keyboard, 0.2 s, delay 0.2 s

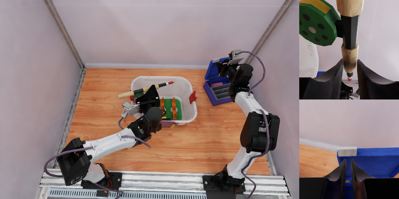R 377 730 660, -24 7 97, 97 1 24, 7. L 3 658 443, -23 3 97, -2 -100 2, 23. Camera 970, -1 86 51, 100 1 0

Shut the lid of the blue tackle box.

R> x5 L> x23
